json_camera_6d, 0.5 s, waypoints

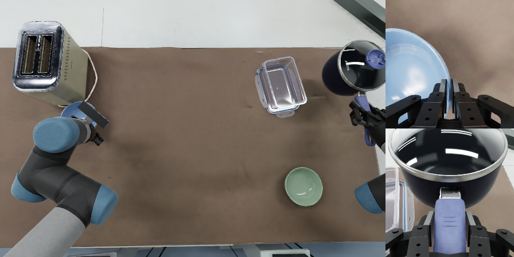R 539 -71 606, 1 -70 72, 100 3 1, 31. L -366 6 683, -25 -2 97, 72 66 20, 5. Camera 757, 2 -18 -98
{"right": {"position": [0.539, -0.071, 0.606], "rotation": [0.027, -0.715, -0.698, 1.000, 0.027, 0.010], "gripper": 0.031}, "left": {"position": [-0.366, 0.006, 0.683], "rotation": [0.647, -0.748, 0.151, 0.720, 0.664, 0.202], "gripper": 0.005}}

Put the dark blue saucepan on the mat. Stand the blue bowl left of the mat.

{"right": {"position": [0.537, -0.072, 0.598], "rotation": [0.025, -0.715, -0.699, 1.000, 0.027, 0.008], "gripper": 0.000}, "left": {"position": [-0.364, 0.006, 0.680], "rotation": [0.646, -0.749, 0.148, 0.723, 0.662, 0.195], "gripper": 0.000}}
